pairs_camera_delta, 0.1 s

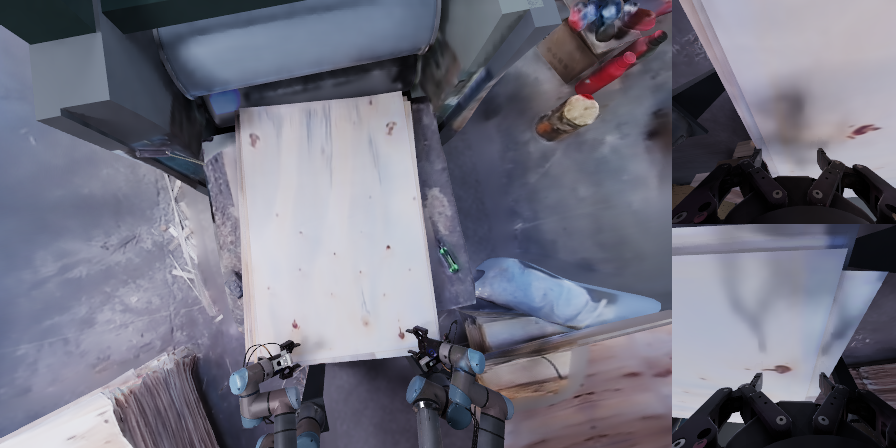R 328 536 1204, -64 8 76, 7 100 -5, 88. L -168 597 1200, 64 5 77, 1 -100 5, 88. Camera 1390, 0 -10 -99

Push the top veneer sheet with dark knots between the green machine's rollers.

R: position x=+0 y=+1 z=+4 rotation rx=-0.1 ry=+0.0 rz=-0.1 | L: position x=+0 y=+0 z=+4 rotation rx=+0.0 ry=+0.1 rz=+0.2
